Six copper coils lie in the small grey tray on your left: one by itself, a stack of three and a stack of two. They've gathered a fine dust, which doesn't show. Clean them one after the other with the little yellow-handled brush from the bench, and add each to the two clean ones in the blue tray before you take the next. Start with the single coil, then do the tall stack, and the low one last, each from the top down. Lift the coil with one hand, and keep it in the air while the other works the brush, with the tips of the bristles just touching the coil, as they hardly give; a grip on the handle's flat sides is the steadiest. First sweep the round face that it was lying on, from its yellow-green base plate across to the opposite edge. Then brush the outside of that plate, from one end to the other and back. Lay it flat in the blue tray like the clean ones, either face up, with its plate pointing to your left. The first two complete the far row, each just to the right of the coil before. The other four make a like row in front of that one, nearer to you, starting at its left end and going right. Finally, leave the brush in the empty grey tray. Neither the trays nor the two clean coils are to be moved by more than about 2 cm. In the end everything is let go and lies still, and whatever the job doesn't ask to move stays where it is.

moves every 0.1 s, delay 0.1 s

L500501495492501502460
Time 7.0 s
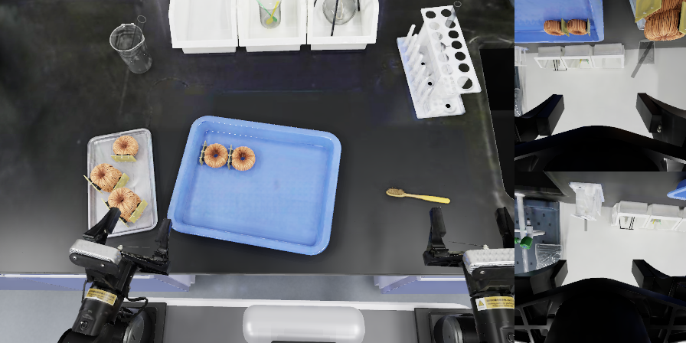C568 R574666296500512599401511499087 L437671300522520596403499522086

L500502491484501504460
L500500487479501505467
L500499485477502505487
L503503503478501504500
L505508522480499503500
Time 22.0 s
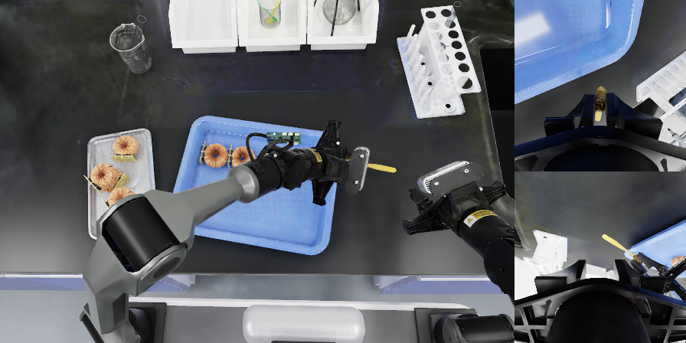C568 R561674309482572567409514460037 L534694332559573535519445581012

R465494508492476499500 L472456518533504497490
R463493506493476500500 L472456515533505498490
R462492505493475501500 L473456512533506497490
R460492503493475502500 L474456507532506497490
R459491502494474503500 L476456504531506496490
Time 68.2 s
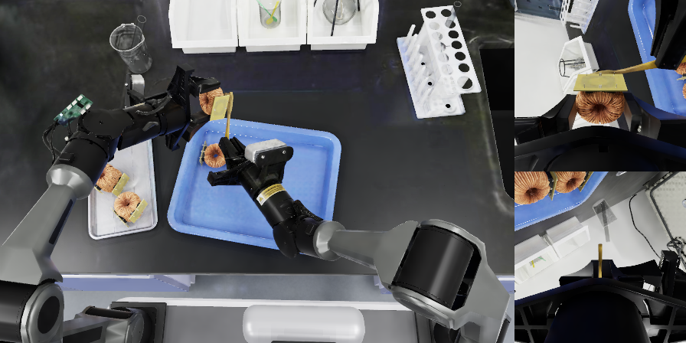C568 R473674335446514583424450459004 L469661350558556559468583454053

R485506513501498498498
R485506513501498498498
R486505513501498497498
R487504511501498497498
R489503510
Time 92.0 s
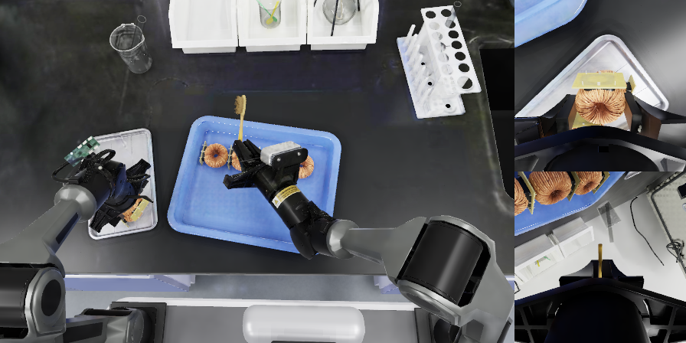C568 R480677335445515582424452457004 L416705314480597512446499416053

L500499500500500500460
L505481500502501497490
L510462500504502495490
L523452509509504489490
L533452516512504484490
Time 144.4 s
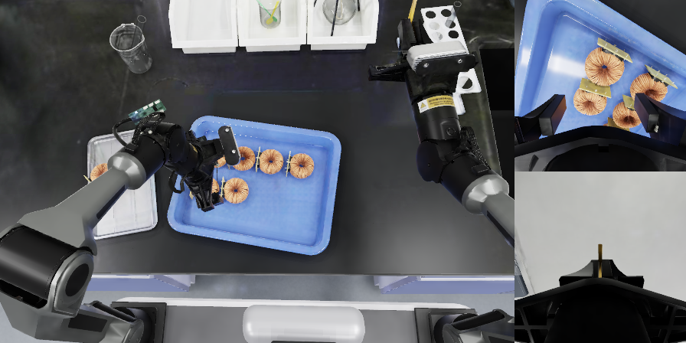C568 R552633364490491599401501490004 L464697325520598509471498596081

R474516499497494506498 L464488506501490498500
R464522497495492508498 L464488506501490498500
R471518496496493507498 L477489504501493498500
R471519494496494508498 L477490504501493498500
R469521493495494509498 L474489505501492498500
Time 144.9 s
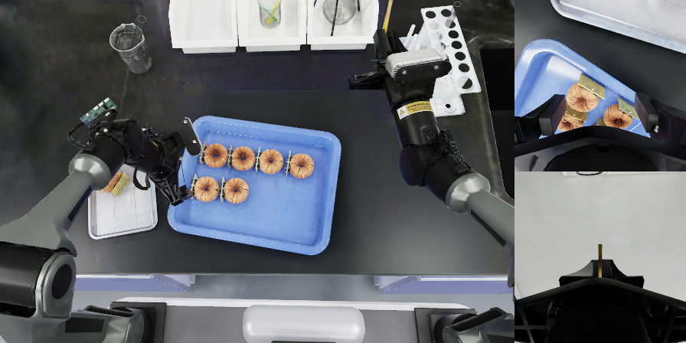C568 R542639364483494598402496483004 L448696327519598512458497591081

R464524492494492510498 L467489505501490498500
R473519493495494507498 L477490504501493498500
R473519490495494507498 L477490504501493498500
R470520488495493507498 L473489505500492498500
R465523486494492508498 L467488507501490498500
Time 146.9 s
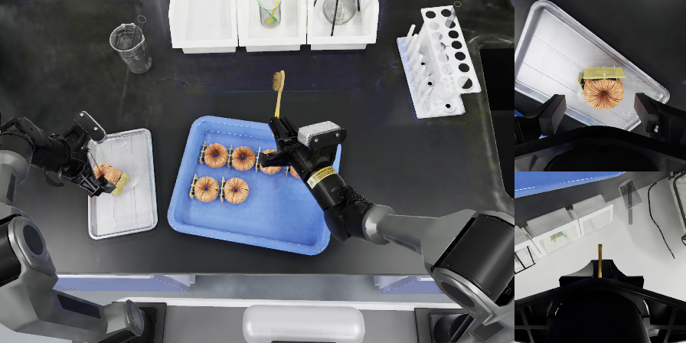C568 R497671343451512586419459459004 L403697330514598515430499571081

R478518473493494505498 L501509511504498499500
R482515476494495504498 L503508509503498498500
R482508485497497503498 L504506508502499498500
R482502493 L504504507502499498500
R482497497 L503503507503499498500
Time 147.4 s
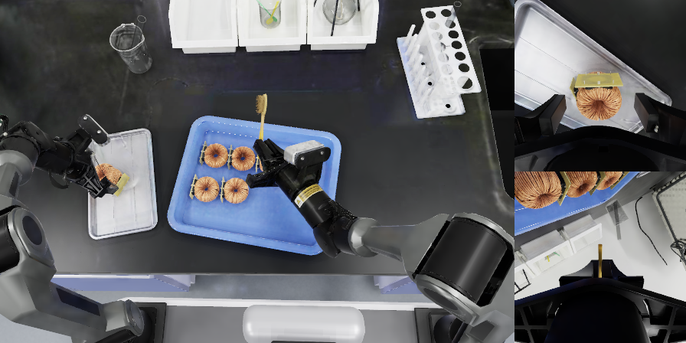C568 R489678335445516582423453458004 L402702332513598516430498571081

R483493498 L504501507503499498500
R486494498 L504500507503499498500
R487496497 L503499507503498498500
R488497497 L503499507502498498500
R488496497 L503498507502498498500
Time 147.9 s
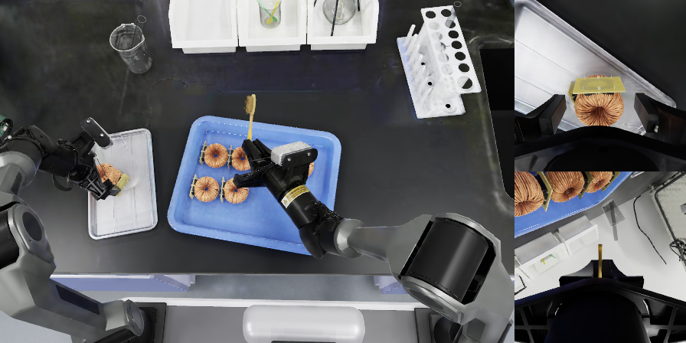C568 R484678335446514583423452458004 L402705332514598516430498571081

R488496497 L503498507502499498500
R490496496 L503497507503499499500
R493496496 L503496506503499499500
R495495496 L503495506502498498500
R496495496 L504494507502498498500
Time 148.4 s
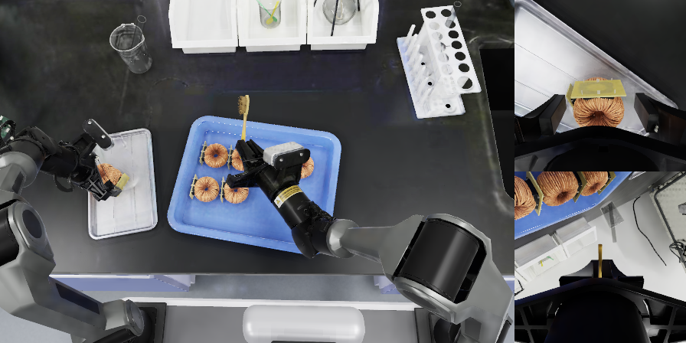C568 R481678335446515583423452458004 L402707332513598516430498571081

R496495496 L504494507502498498500
R497495496 L503493507502498498500
R497495497 L502494506502498499500
R498495498 L501494506
R499494499 L500495505
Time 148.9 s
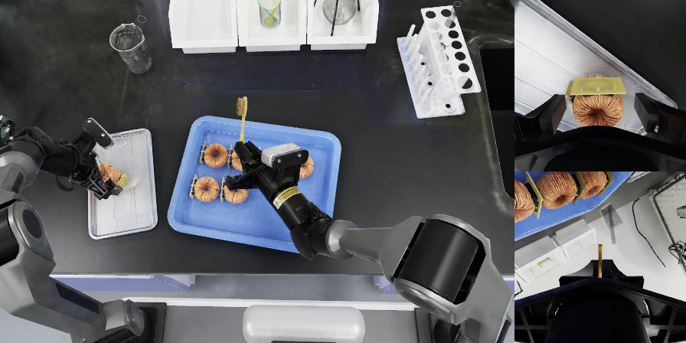C568 R480679335445516582423452458004 L403706332514597517429498570081

R500495500 L500496503
R500497500 L500497502
L500498502
L500498501
L500498501
hold
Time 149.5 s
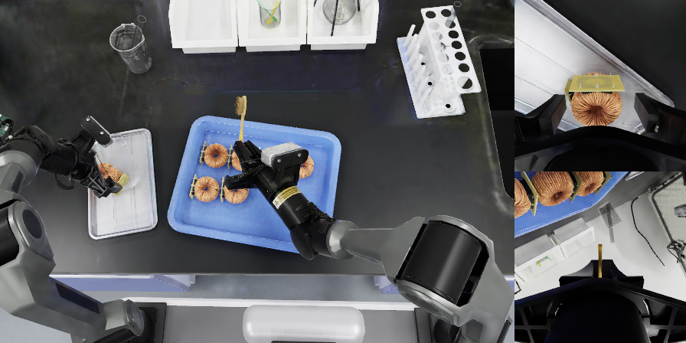C568 R480678334445515582423452457004 L402706333514597518428498569082

hold
hold
hold
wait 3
L501501499500501499460
L501501499500501499460
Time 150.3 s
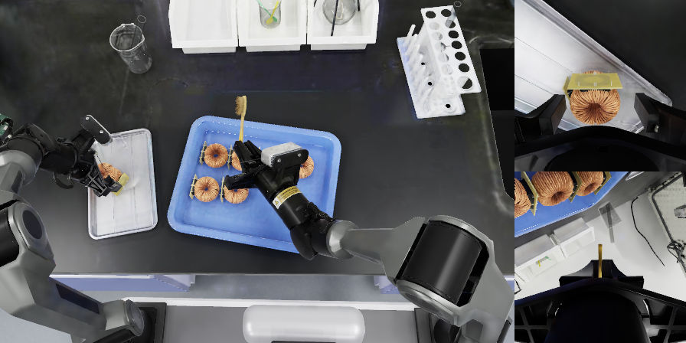C568 R480677334445515582423452457004 L402705334514597519428497569074

L500501499500501500460
L500501499500500500460
L500501499500500500460
L500501499500500500460
L504486499499498498490
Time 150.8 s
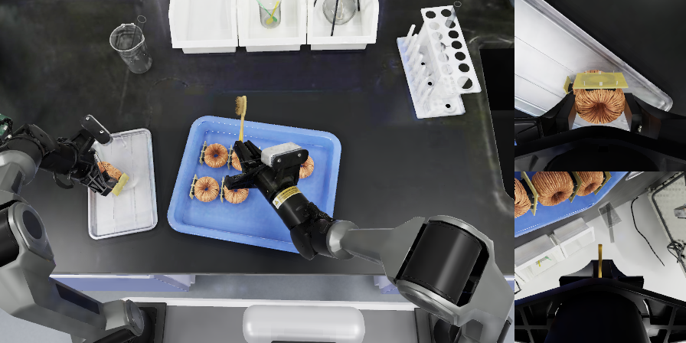C568 R480677334445515582423452457004 L403705334514597519428497570053

L508471499499495496490
L518466501498490491490
L525466506498485488490
L530471509498483486490
L533474510497482485490
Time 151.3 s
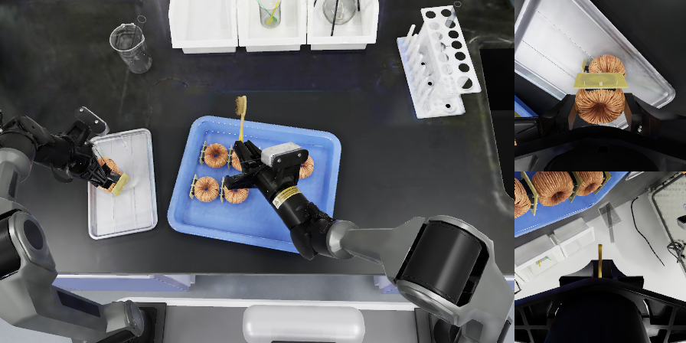C568 R480677334445515582423452457004 L408697333521596517421506561053

L534476510497482484490
L534476511497482484490
L534476511498482484490
L535475511498482483490
L535474511498481483490
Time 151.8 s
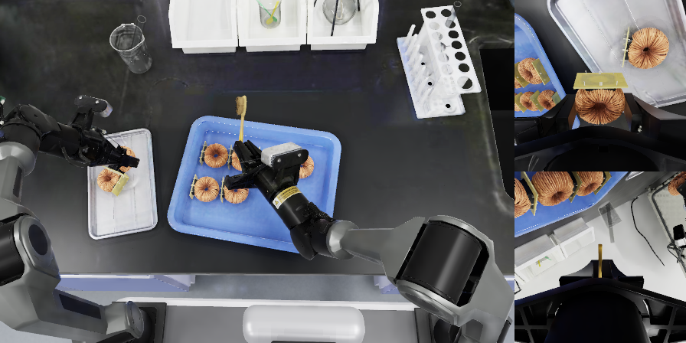C568 R480677334445515582423452457004 L419690336534592519411525539053

L536474511497481483490
L536474511497482483490
L536474511498482482490
L536473511498482482490
L537473511498482482490
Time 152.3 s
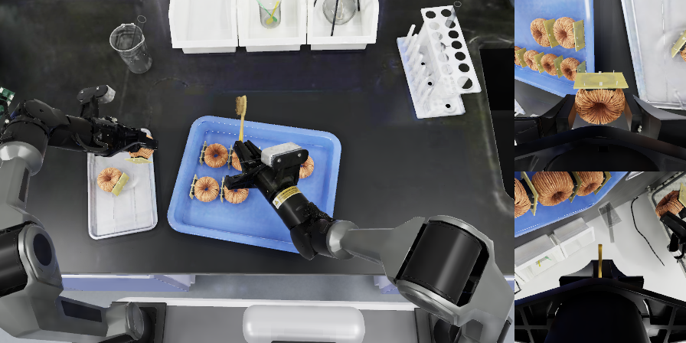C568 R480677334445515582423452457004 L431683340545585526411543514053

L537475511497481482490
L536475512498481481490
L535475513498480481490
L534474513498480481490
L534474513498480482490
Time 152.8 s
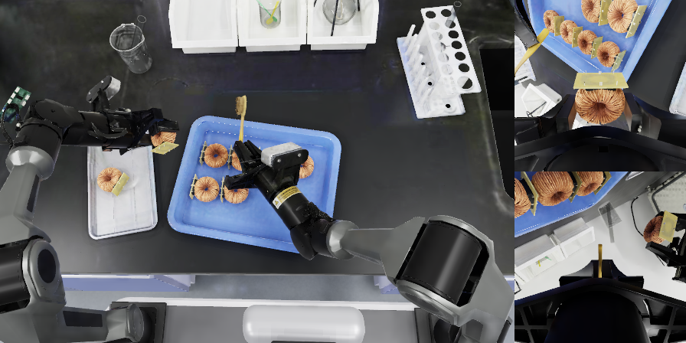C568 R480677334445515582423452457004 L444676343554577534421560490053

L534473513498480481490
L534473514498480481490
L534472514498480481490
L531473514499480482490
L527475513499482484490
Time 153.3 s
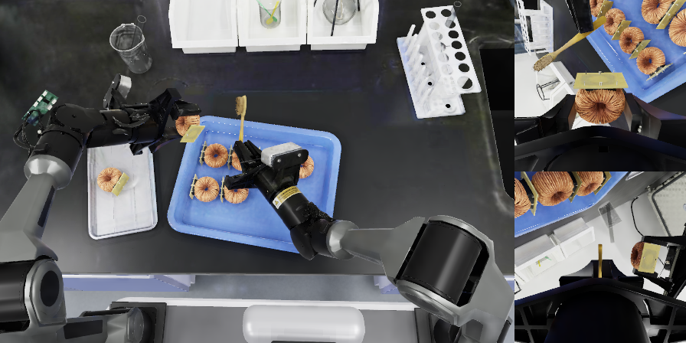C568 R480677334445515582423452457004 L457670345558568545440573468053

L522477512499485486490
L514481510500490490490
L511482509501491491490
L510483508502492492490
L511483508502492492490
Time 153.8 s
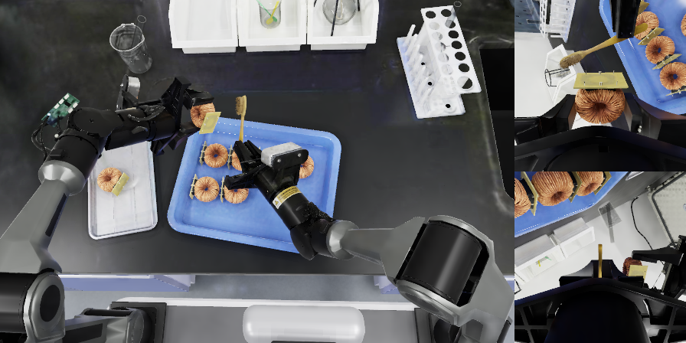C568 R480677334445515582423452457004 L464667347558563552454578458053

L511482508501493492490
L510482508501493492490
L509482508502493493490
L509482509502493493490
L506483508502494494490
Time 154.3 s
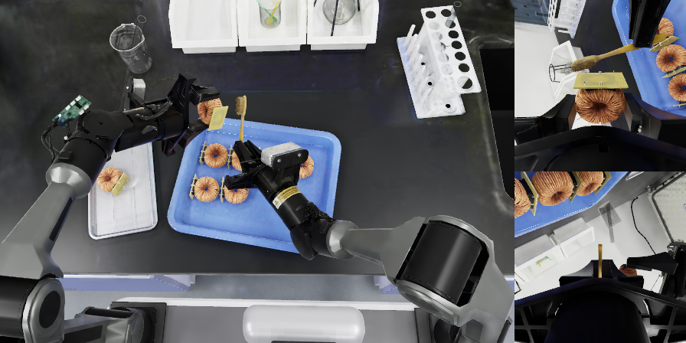C568 R480677334445515582423452457004 L468665348558560555461580454053

L504485506502496495490
L502486506503497496490
L502486506503497497490
L502486506504497497490
L502486506503498497490
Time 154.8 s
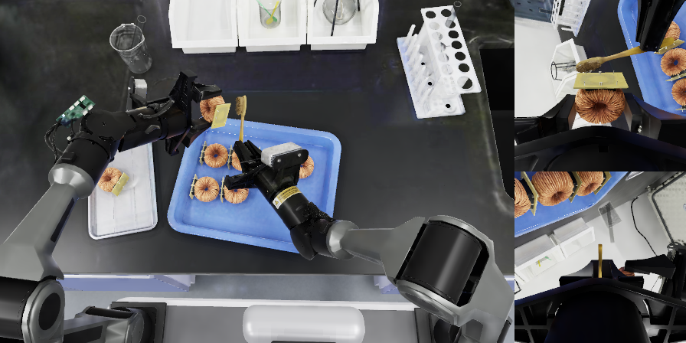C568 R480677334445515582423452457004 L469664348558559556465580452053

L501489505503498498490
L501492504
L501493503
L500495502
L500497501
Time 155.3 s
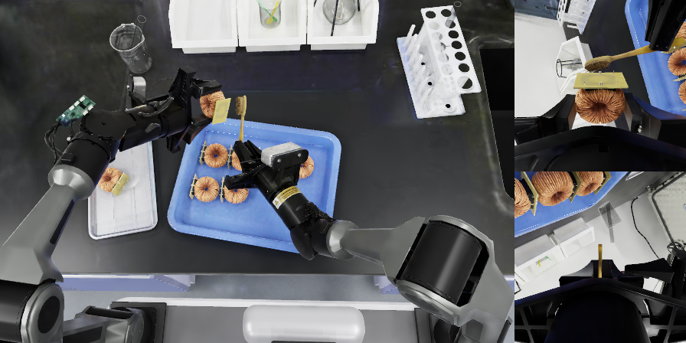C568 R480677334445515582423452457004 L469662350558557559467582453053

hold
hold
hold
R493496496
R486491492
R485490491
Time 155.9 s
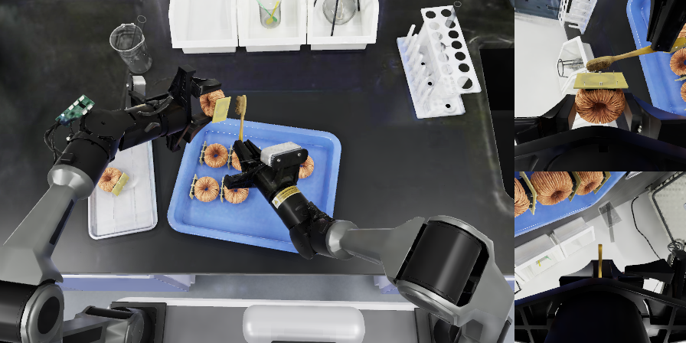C568 R480677334445515583423452458004 L469662350558556559467582453053

R487492491
R492496494
R495499498
R493500501
R492500504
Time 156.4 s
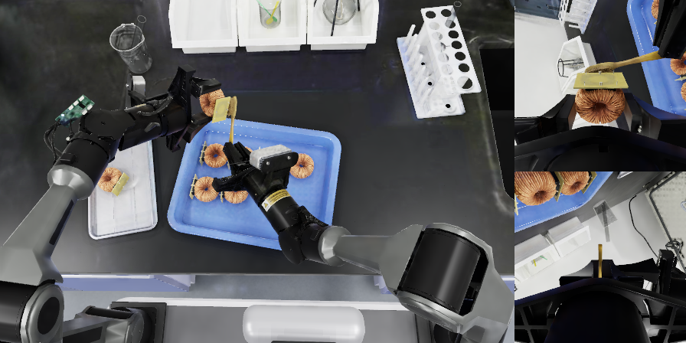C568 R476674332446515583423451459004 L469661350558556559467582454053

R489502508
R486504511501498497498
R484504513501498497498
R485505515501498497498
R485505515502498497498
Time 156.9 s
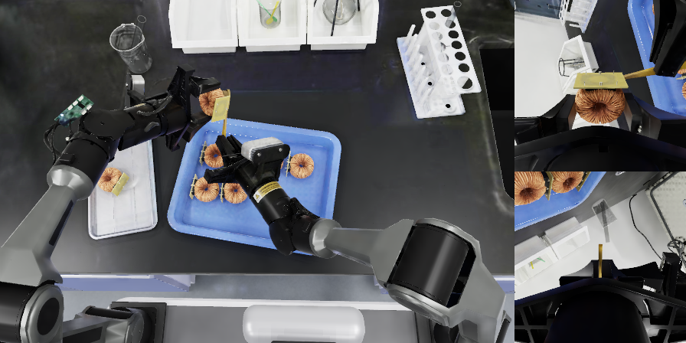C568 R472674337446515583423450460004 L469661350557556560467583454053

R486505515502498497498
R487505513501498498498
R489504511501498498498
R492502508501498498498
R493502506501498498498
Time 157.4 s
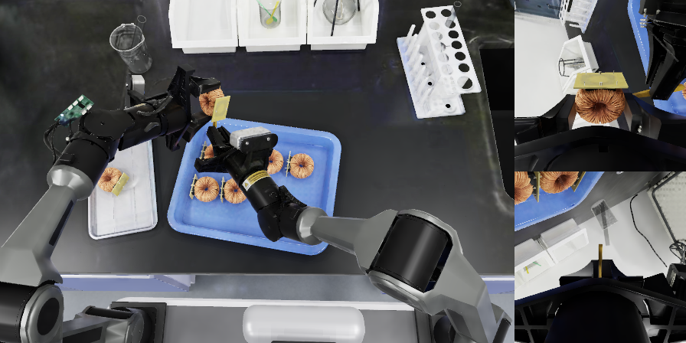C568 R467676342446515583423450459004 L469661350557556560467583454053

R500504507501499498498
R505507509502499498498
R517502516507497492498
R528496521511497488498
R532488522515496484498 L500500500486489487490
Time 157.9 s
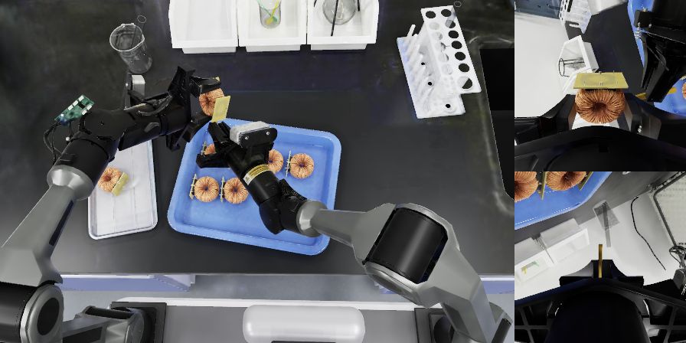C568 R469678346445515582422455456004 L469661350557556560467583454053

R531480520517496483498 L500500500474478474490
R525473516518496483498 L500500501464469464490
R521471512518496483498 L499500501461467462490
R517471510517496483498 L499500501460466460490
R515471509517496482498 L499500501459465460490
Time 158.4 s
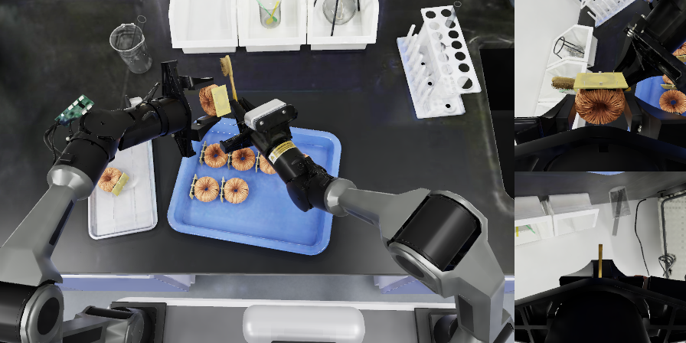C568 R479670354443509581418484444004 L470662349558557558516562423053

R515472508516496482498 L499500501459465460490
R514471508516497482498 L499500501459465460490
R510479506511498488498 L499500501472477473490
R509479506510498490498 L499500501485488485490
R509479507509499491498 L499500501495496495490
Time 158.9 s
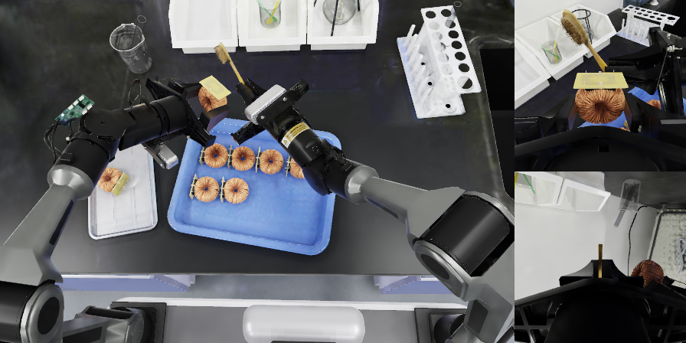C568 R483660357439507579422514439004 L471661348560557557567503426053

R510478508510499491498 L498500502498498498490
R508483506507500494498 L498500502498498498490
R508485505506500496498 L498500502498498498490
R507486505505500496498
R507486506505500496498
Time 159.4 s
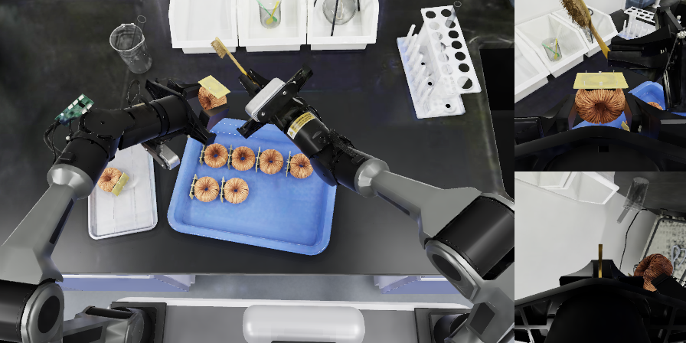C568 R484655358437506577427529438004 L471661348560557557569500428053

R507485506505500497498
R508486505505500497498
R508487505504500497498
R507487505504501498498
R506490504517501482498
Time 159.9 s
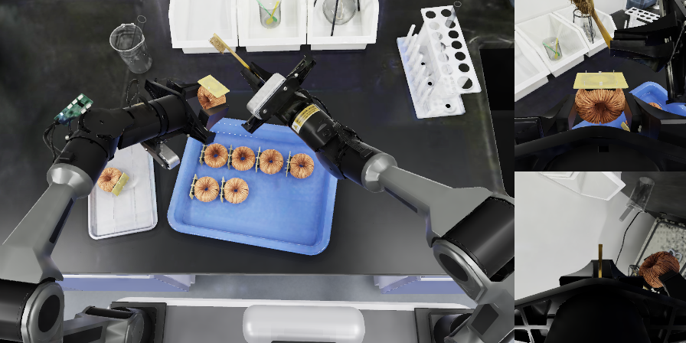C568 R486652359435505576431538439004 L471661348560557557569499428053

R505492504531501465498
R505494504541501453498
R505495504544501449498
R505495503530501466498
R505494504515502484498
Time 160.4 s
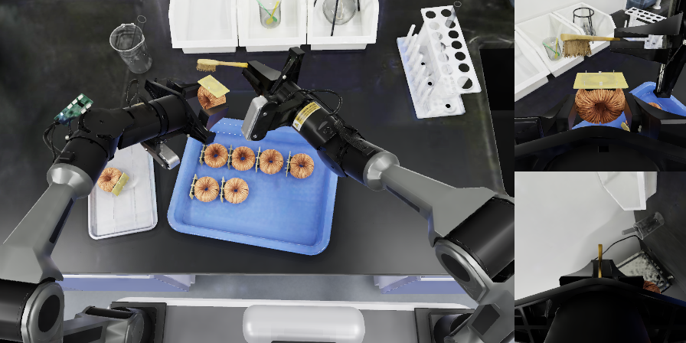C568 R486652359434506575469589466004 L471661348560557557569499428053

R505494504504502497498
R505494504
R505494504500502503498
R506494504499502503498
R505495503499502503498
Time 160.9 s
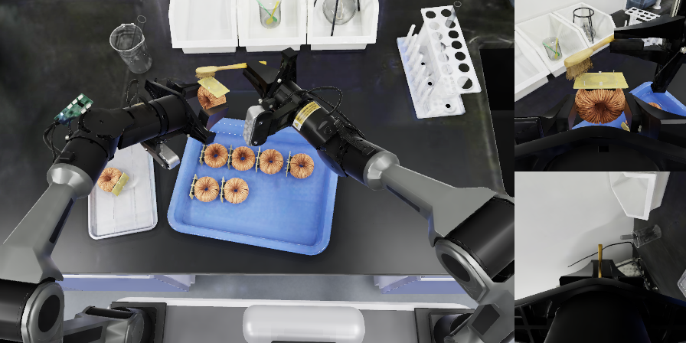C568 R486651359434506575479594474004 L471661348560557557569499428053

R504496502499502502498
R502498501
hold
hold
hold
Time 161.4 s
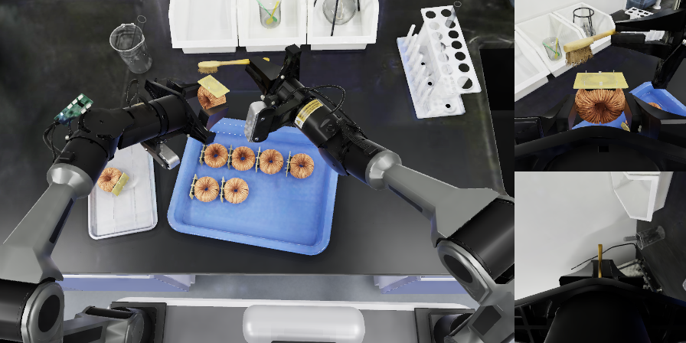C568 R487650360435505576476594474004 L471661348560557557569499428053

hold
R495507500
R490513500500500501498
R488517499
R488520497
R491517496
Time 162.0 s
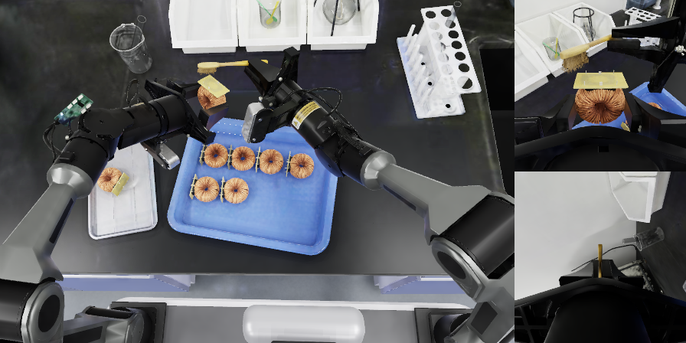C568 R486653361436505577475593474004 L471661348560557557569499428053

R494513495
R501511491
R505510488
R510507483
R514505480
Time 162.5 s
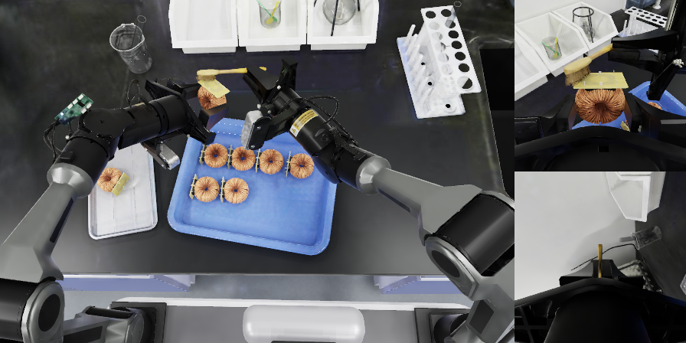C568 R486655359436504577474593474004 L471661348560557556569498428053

R516505480
R517505481
R513506484
R510508487
R502510492
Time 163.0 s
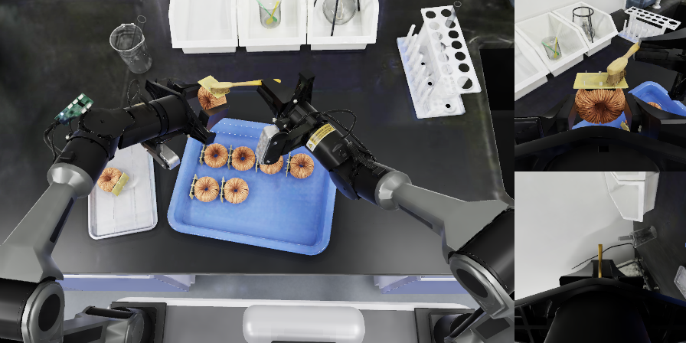C568 R492655352437504577475593474004 L471662348560557556569498428053

R497511497
R491510504
R484510510
R480510514
R478510515
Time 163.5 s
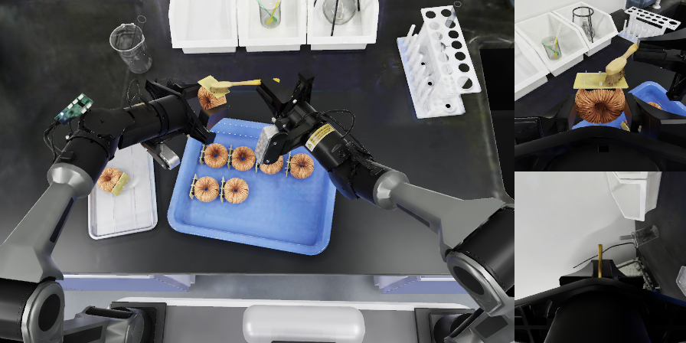C568 R491655353436502577474593475004 L471662348560557556569498428053

R479511514498499498498
R480510513499499498498
R485509509499498498498
R489509505499498498498
R497492505499498498498
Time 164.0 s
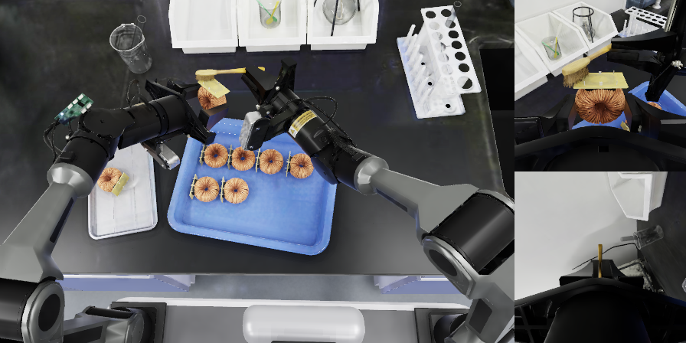C568 R485655359436502577473593475004 L471662348560557556569498428053

R504476508
R505479506
R504485503
R500496500
R499502499
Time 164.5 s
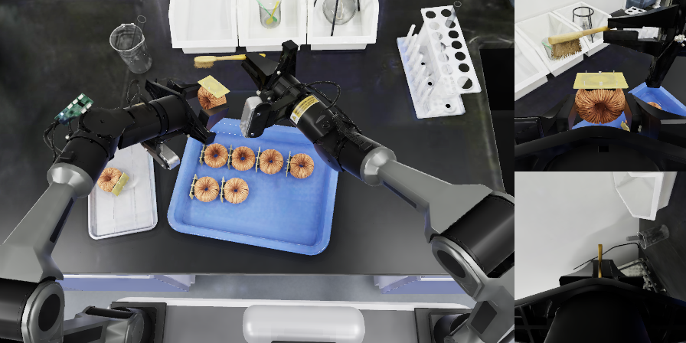C568 R485649362436503576475593474004 L471662348560557556569498428053

R499502499
R511493499 L500500500510509510490
R524484498 L500500500520518520490
R532480498 L500500500526523526490
R533485501496503505498 L500500499533528532490
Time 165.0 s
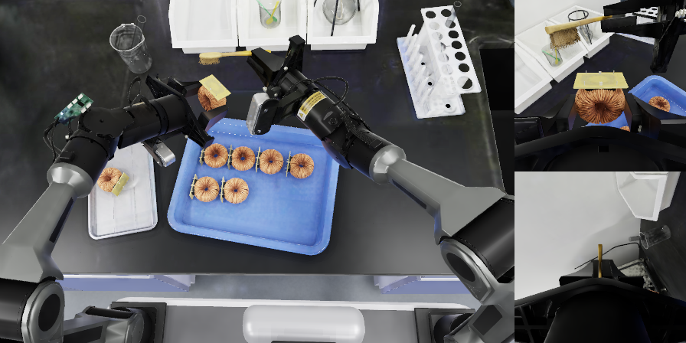C568 R489645362435503576475593475004 L470661348560557557560515422053

R531493503491506511498 L501501499538533538490
R531500506488508515498 L501502499543537542490
R533502507487509518498 L500501498544538544490
R535502507488509519498 L500502498544538544490
R535501507489509520498 L500502498544538544490
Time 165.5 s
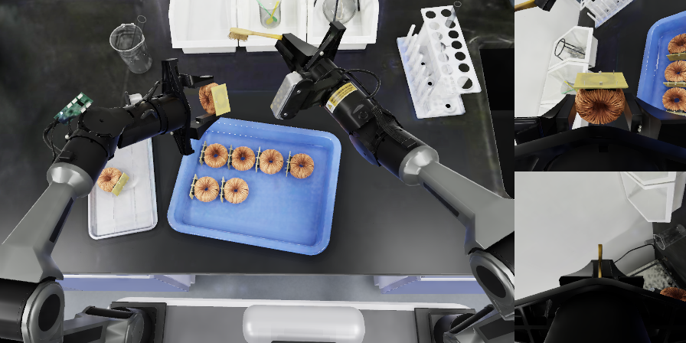C568 R502639364442500581458585469004 L469661350558556559498573432053

R535499506490509520498 L501503497544539545490
R535498505491509521498 L501503497544539545490
R535499504491509521498 L501503497544539545490
R535500504492509521498 L501503497545539545490
R536501503492509521498 L501503496545539545490
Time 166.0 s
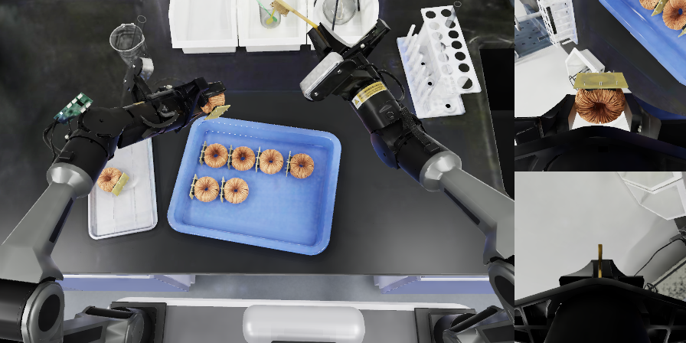C568 R516636366454496589432566467004 L469660352558554561431573501053

R536502503493509521498 L501504496545539545490
R536503502493509521498 L501504496544539545490
R536504501494509520498 L500504497544538545490
R536505500494509520498 L505513490528532535490
R537505499495509520498 L510522482512525526490
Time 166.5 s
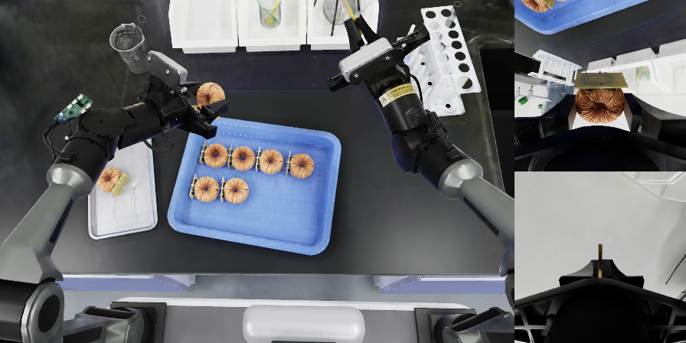C568 R531633366468493595412540474004 L470658352560552560428503569053

R537506498495509520498 L514529477499520520490
R537507498496509520498 L516533474495519518490
R536508497496509520498 L516534475494518517490
R536509497496509520498 L515534476494517517490
R524510498497506512498 L514533477494517518490
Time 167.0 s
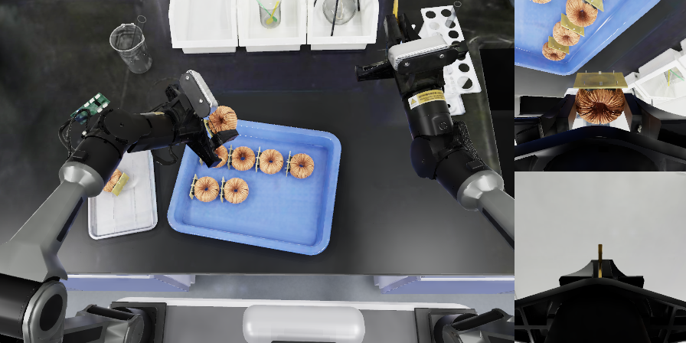C568 R547631365485490598401510486004 L476667342560566544452486587053

R512511500498503505498 L514533478494517518490
R502512502 L513534478494517518490
R499513502 L512534478494517518490
R499513503498500498498 L512534477494517518490
R499513503498500498498 L511533477494517518490
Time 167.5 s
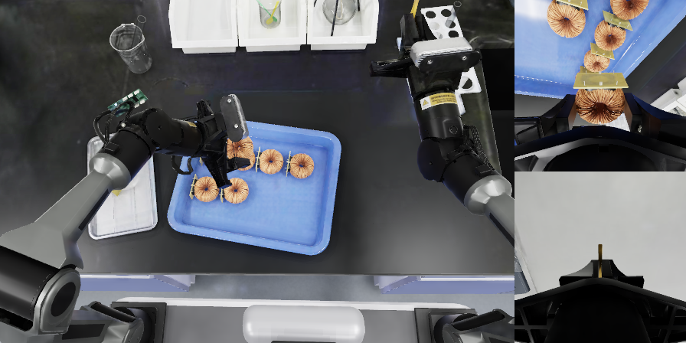C568 R552630364490489599400500490004 L483678333552582524477486596053

R499512503 L511533477495517518490
R499510503 L510533478495517518490
R499507502 L509534478495517518490
R499504501 L509534478495518519490
L506538480496516517490
